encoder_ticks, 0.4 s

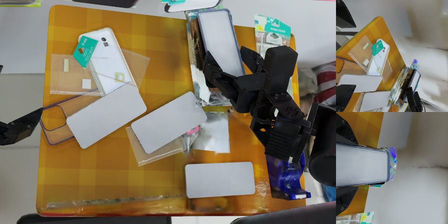R joints -1 -51 27 -131 -66 33 -45, 447 -174 86, 78 13 -62, 16 -99 0, 75. L joints 51 66 31 -132 55 24 -26, 349 226 140, 46 -68 -57, -75 -64 16, 97. Camera 154 194 903, 19 -27 -94, -6 -96 27
2036,1469,2361,563,1294,2425,1532,75,2625,2794,2397,549,2672,2323,1754,97

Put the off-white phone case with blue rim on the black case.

2038,1470,2362,567,1298,2417,1538,97,2654,2790,2431,544,2605,2309,1723,97
